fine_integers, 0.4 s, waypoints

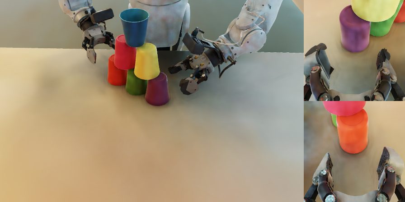R 197 -162 57, 72 51 -47, 58 -81 1, 87. L 321 67 59, 30 -83 -47, -94 -33 -1, 85. Camera 959 -10 595, -71 0 -70, 0 100 1
19725,-16159,5671,-23381,-7605,-14059,8733,32104,6658,5884,18581,-13218,11215,8461

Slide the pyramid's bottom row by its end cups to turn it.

19357,-15288,5580,-23797,-6828,-14286,8684,31986,6414,5633,18453,-13220,11172,8446
